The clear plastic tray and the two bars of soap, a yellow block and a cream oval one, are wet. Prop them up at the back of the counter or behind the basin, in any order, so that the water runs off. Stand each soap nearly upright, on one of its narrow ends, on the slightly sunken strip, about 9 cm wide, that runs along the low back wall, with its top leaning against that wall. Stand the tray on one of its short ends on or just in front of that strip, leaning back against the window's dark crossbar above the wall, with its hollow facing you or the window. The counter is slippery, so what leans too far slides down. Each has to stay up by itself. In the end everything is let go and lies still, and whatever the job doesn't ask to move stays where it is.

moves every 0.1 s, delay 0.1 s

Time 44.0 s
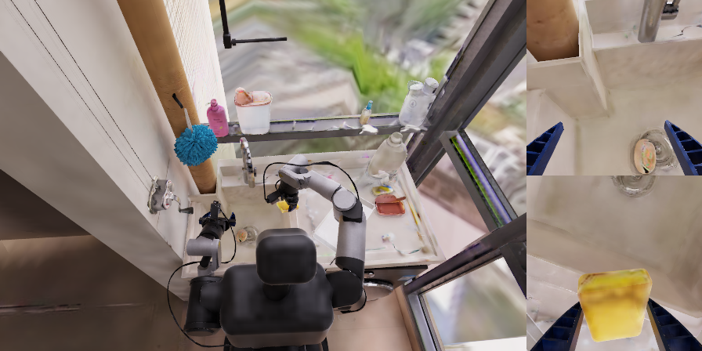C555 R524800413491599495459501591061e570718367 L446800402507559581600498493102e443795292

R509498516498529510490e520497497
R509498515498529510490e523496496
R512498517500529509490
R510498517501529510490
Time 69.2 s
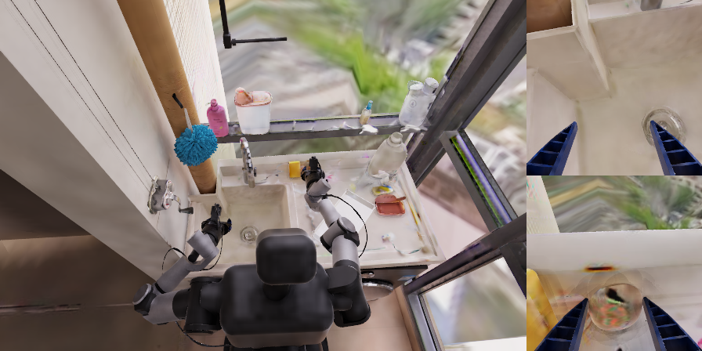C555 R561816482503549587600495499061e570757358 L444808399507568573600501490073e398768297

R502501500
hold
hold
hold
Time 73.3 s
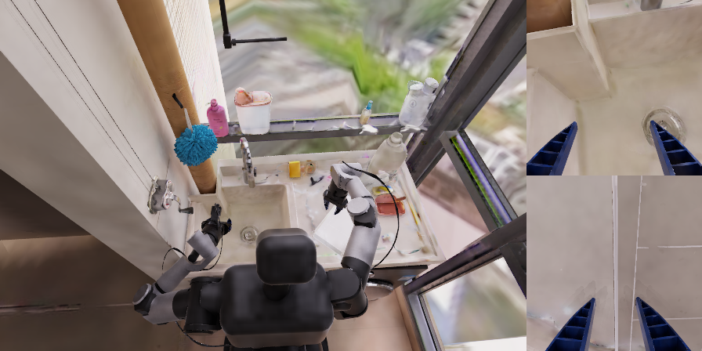C555 R580818413496599486577494437041e587728363 L444808399507568573600501490073e398768297

R500506499500500500460
R500503500500500500460
R500501499500500500473
R500500499500500500493
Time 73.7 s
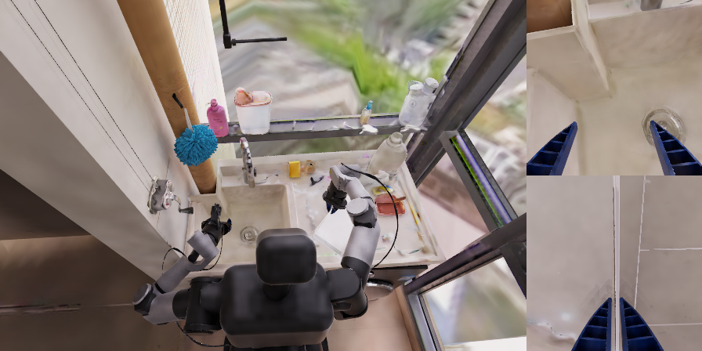C555 R580820413496599486578494437006e586729363 L444808399507568573600501490073e398768297

R501500499499500500495
R501500500499500500495
R499500500500500501495
hold
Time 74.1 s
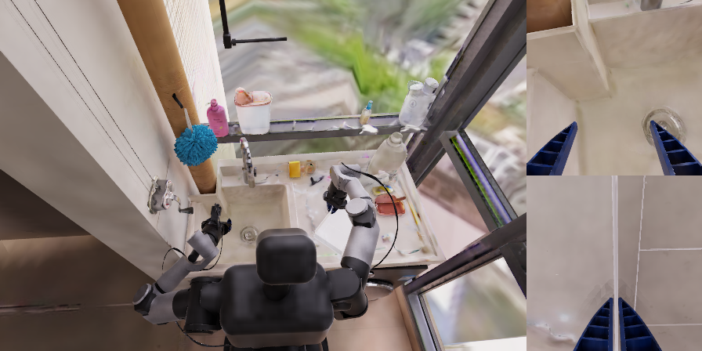C555 R580820412496599486578494437005e586729363 L444808399507568573600501490073e398768297

hold
hold
hold
hold
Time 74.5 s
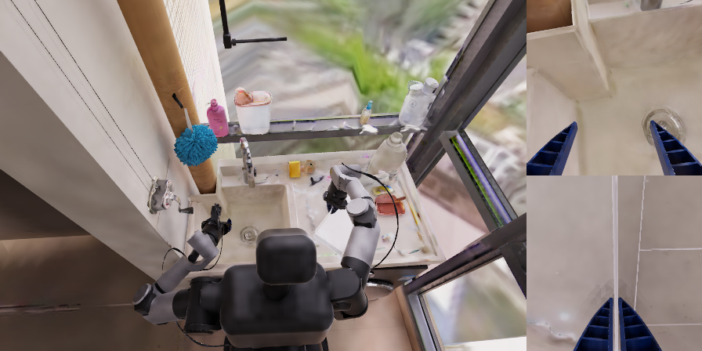C555 R580820412495599486578494437005e587729363 L444808399507568573600501490073e398768297

hold
R500484501
R500469501
R501454505
R501449506
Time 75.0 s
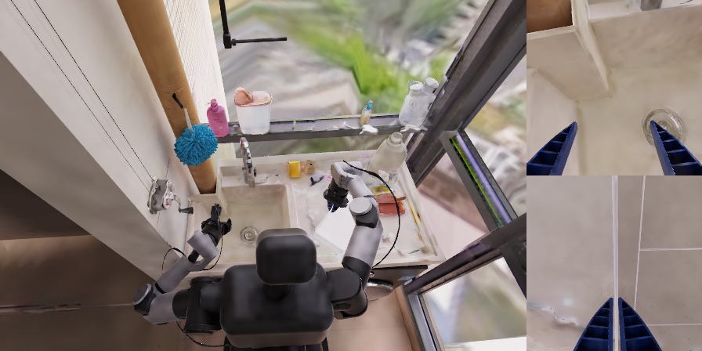C555 R580813412495599484578494437005e588724363 L444808399507568573600501490073e398768297

R500445510
R499444512501499500495
R502448519505491497496
R509449526508484492496
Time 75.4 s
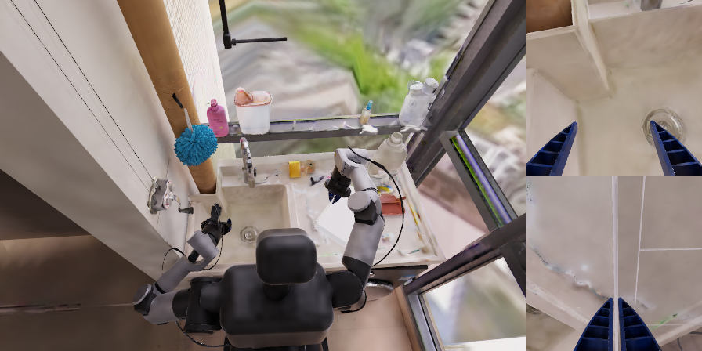C555 R578793415493599485580496440005e585713363 L444808399507568573600501490073e398768297

R507460528514482491496
R501475525517482492496
R499483523521483493496
R498485522523483494496
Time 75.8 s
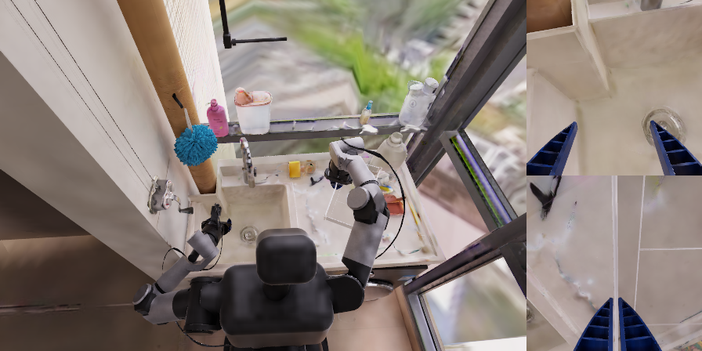C555 R581780426508599506592495460005e585701360 L444808399507568573600501490073e398768297

R496490522523483496496e538486476
R495493524524484497496e537497479
R493496526524484499496
R493499527523484500496
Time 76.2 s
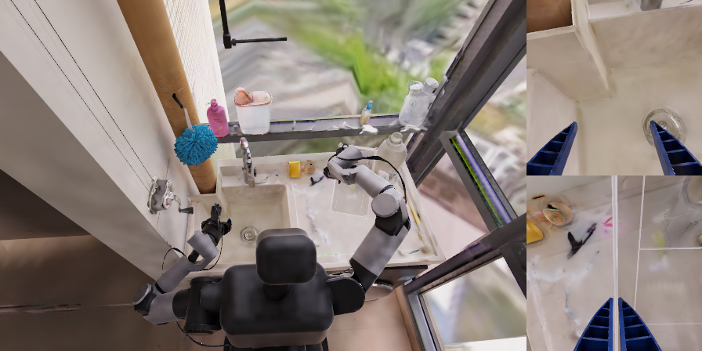C555 R581775437511590543598497481005e599694351 L444808399507568573600501490073e398768297

R496502531523486501496
R497505533524486502496e525525492
R497509537524489502496e527547498
R496511540523493505496
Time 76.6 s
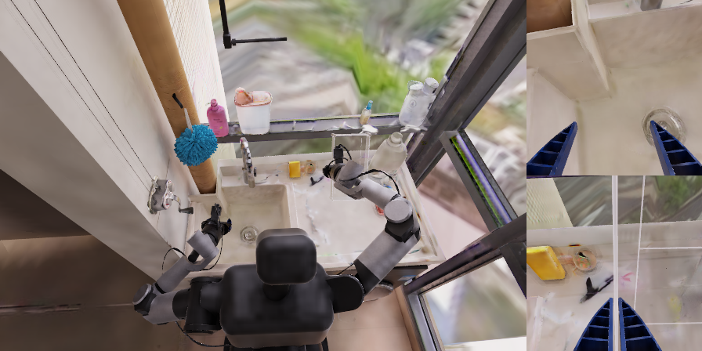C555 R579774452500568573600498502005e607701346 L444808399507568573600501490073e398768297

R495514539517496505496
R498514540514499505496e497562508
R499513534508501504496e488545511
R498510529505501503496
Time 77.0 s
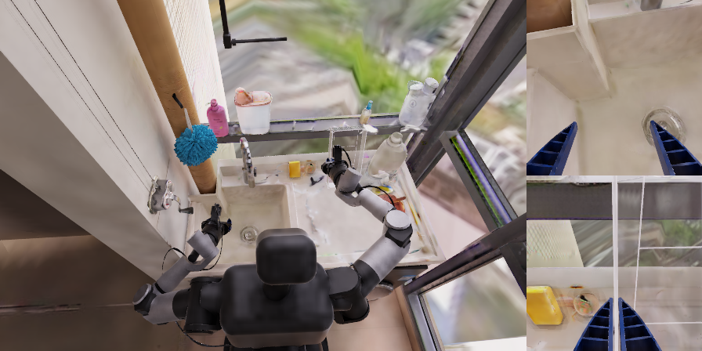C555 R578779468493549587600500508005e610724349 L444808399507568573600501490073e398768297

R497504526503501501496
R497504523
R497499514e488511506
R499497506e497510500
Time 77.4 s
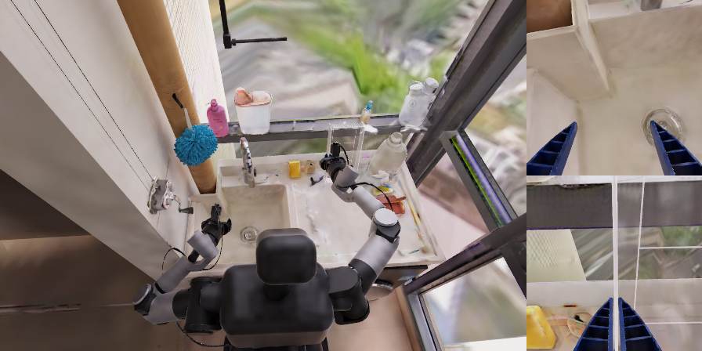C555 R578782478493547588600501507005e604731354 L444808399507568573600501490073e398768297

R500498501
hold
R499497501
R498497501
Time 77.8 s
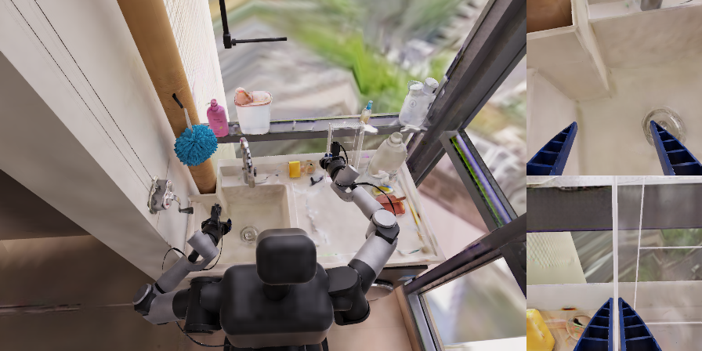C555 R578782478494546588600501506005e603733354 L444808399507568573600501490073e398768297

R498497501
R499498501
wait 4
R499505508
R499510515
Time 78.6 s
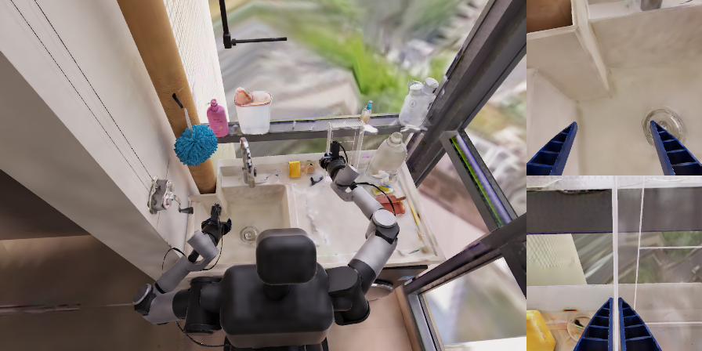C555 R578782479493546589600501507005e602733355 L444808399507568573600501490073e398768297

R499513516
R500513515
R500511512
R500509509
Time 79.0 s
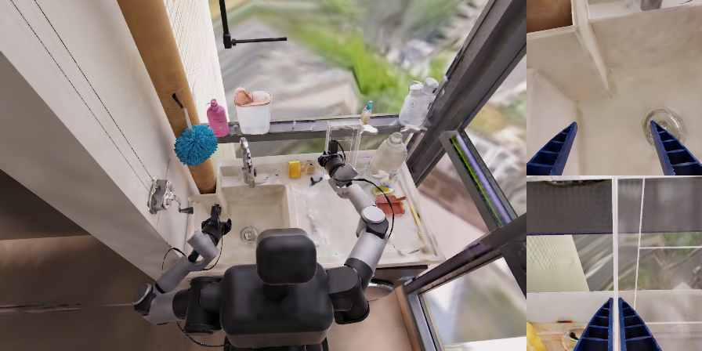C555 R577786485493546589600502507005e594735359 L444808399507568573600501490073e398768297

R501506505
R501505503
R500503501
R500502500
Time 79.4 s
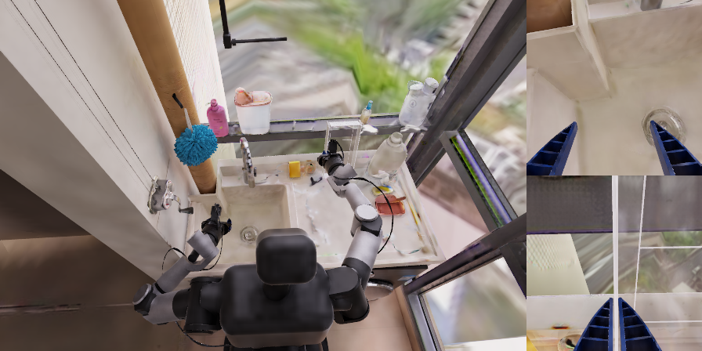C555 R577788487493546589600501507005e590736361 L444808399507568573600501490073e398768297

hold
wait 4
R500501499499500500523
R500501499499500500523
R501501500500500500518
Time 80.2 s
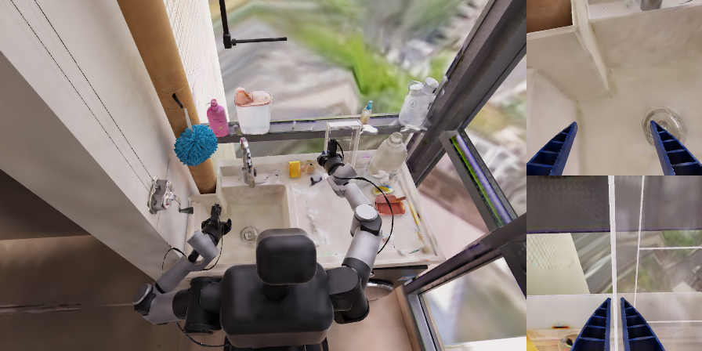C555 R577788487493546589600502507017e590736361 L444808399507568573600501490073e398768297

R502502500
R501502499
hold
hold
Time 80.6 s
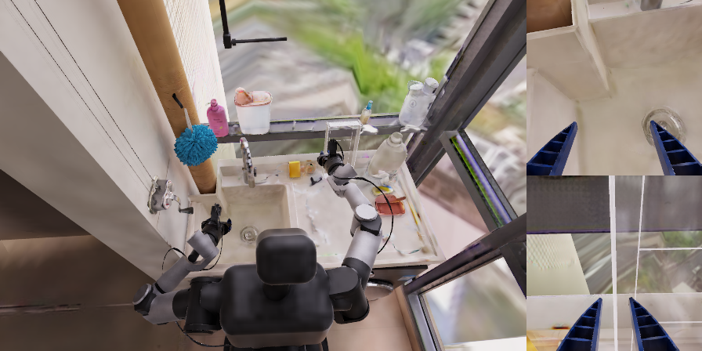C555 R577788487493546589600501507027e590736361 L444808399507568573600501490073e398768297

hold
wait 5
R502492487
R503485474
R504479461
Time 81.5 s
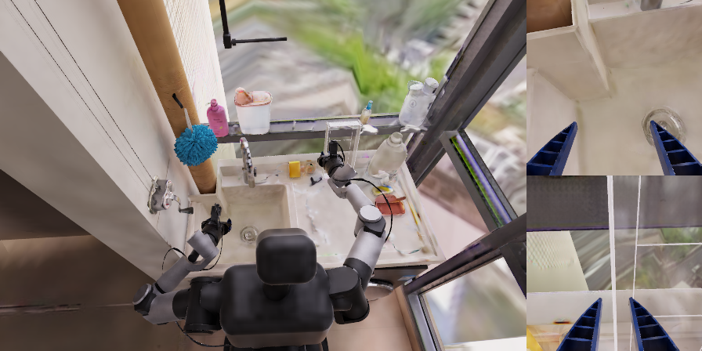C555 R578787484494546589600501506027e595735358 L444808399507568573600501490073e398768297

R502478455
R504476452e543499465
R503475451e537501464
R503480460
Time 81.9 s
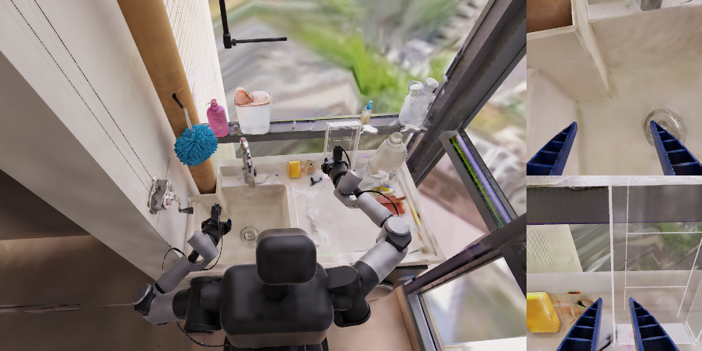C555 R579777466494546588600501507027e612732346 L444808399507568573600501490073e398768297

R502485471
R501494485
R500498495e503505496
Re500508498
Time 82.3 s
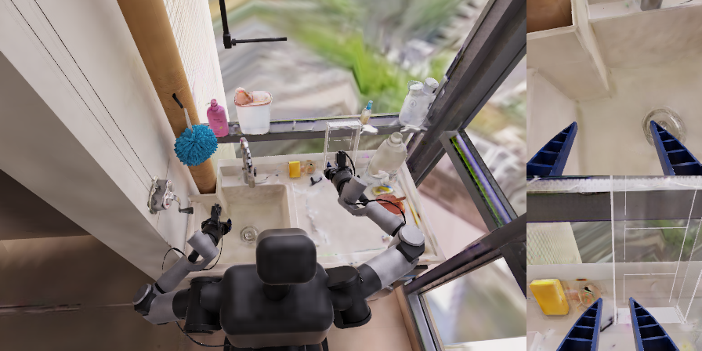C555 R580772456493546589600501507027e619730338 L444808399507568573600501490073e398768297

R498500500
R498501500
hold
hold
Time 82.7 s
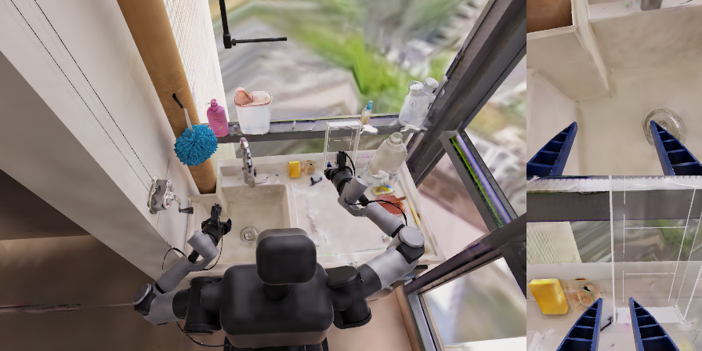C555 R580772456493546589600501507027e619731338 L444808399507568573600501490073e398768297

hold
hold
hold
hold
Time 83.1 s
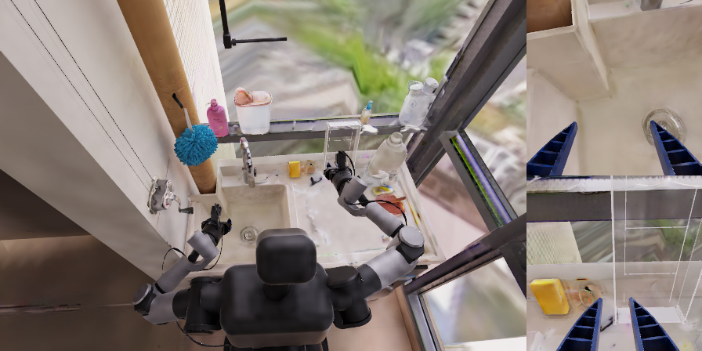C555 R579772456493546589600502507027e619732338 L444808399507568573600501490073e398768297

hold
hold
hold
hold
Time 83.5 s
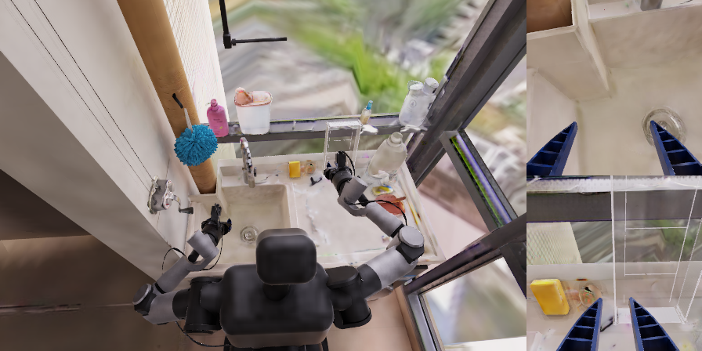C555 R579772456493546589600502507027e619732338 L444808399507568573600501490073e398768297

hold
hold
hold
hold
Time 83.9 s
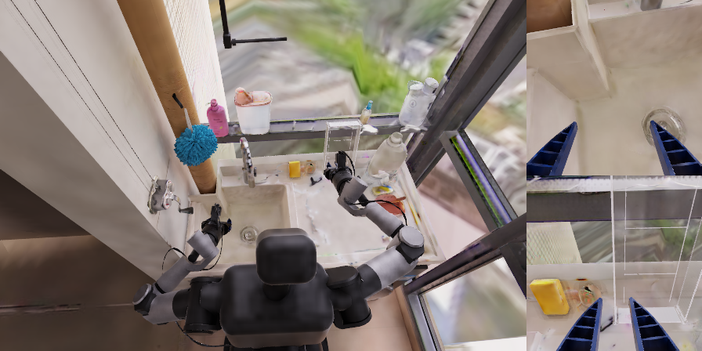C555 R579772456493546589600502507027e619732338 L444808399507568573600501490073e398768297

done
